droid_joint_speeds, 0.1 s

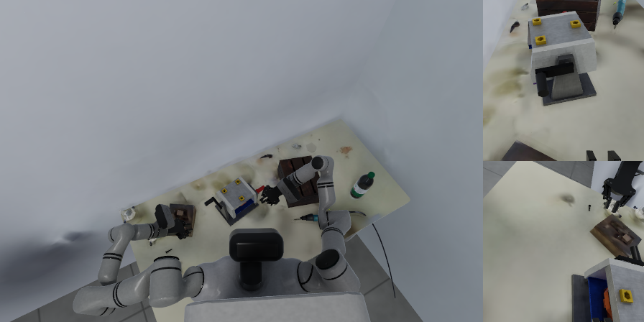R joints 52 102 -69 -64 65 110 247, 360 -87 188, -8 62 -78, 74 57 37, 8. L joints 9 -76 91 101 83 69 250, 269 242 124, 31 -59 -75, -91 -40 -5, 20. Camera -146 48 1287, 54 -4 -84, -4 -100 2

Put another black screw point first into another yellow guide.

[-0.03, 0.11, 0.22, 0.07, 0.11, -0.12, 0.50, 1.00, 0.28, 0.11, -0.05, 0.08, 0.06, 0.00, 0.16, 0.69]
